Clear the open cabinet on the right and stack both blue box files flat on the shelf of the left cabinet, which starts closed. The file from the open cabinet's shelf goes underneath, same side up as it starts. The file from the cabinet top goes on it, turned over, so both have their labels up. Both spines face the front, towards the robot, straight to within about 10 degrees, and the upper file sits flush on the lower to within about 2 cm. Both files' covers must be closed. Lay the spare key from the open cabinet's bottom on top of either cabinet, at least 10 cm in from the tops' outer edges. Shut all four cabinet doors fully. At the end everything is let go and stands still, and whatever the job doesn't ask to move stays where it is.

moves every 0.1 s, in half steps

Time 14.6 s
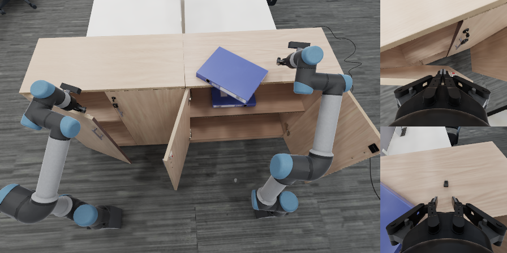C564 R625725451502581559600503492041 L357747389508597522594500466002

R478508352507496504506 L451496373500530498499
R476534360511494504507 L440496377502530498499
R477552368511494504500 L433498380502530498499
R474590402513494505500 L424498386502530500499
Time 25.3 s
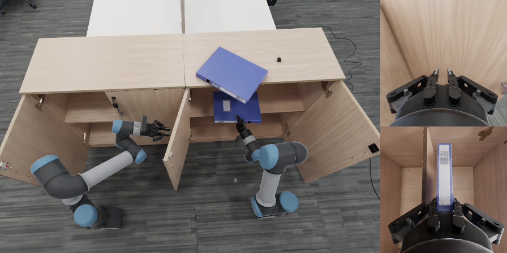C564 R577821422463501593500400501034 L468788381595531503504500400024

R467414385502510500490
R464416380504510501490
R464418378504508501490
R465420376504508501490
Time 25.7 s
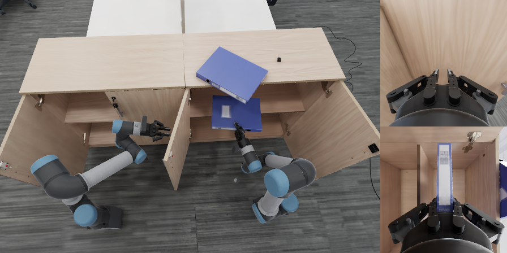C564 R571807401469500595500400500034 L468788381595531503504500400024

R467422376504506503490
R467420376504506503490
R467418376505506503490
R468414379506504501490
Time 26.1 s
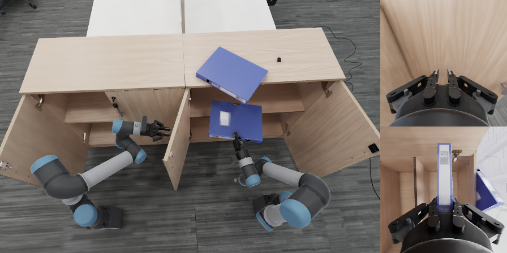C564 R565793379472497596501400497034 L468788381595531503504500400024

R470412381
R473406386
R475402386502502500490
R478396393502500500490 L522500494
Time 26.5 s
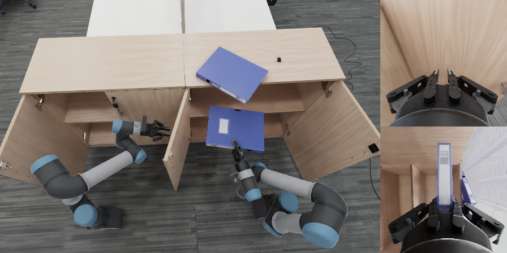C564 R559777359473496596501400496034 L468788380595531503504500400024

R477392395 L545500489
R481386404500496502490 L550502488
R485380409498496502490 L539504492
R492372423498496500490 L528506496
